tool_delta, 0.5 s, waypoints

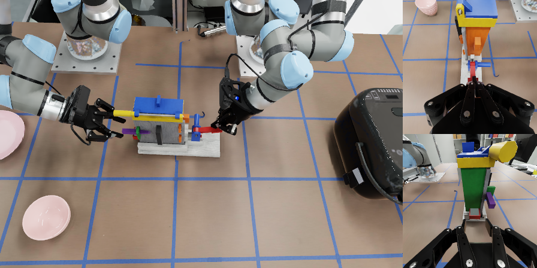R -208 736 408, 82 58 -1, -1 0 -100, 52. L 88 690 403, -50 87 1, 2 -1 100, 0. Camera 823, 6 88 47, 100 -7 0

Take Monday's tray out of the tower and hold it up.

R500500500500500500501 L527499477501500500500
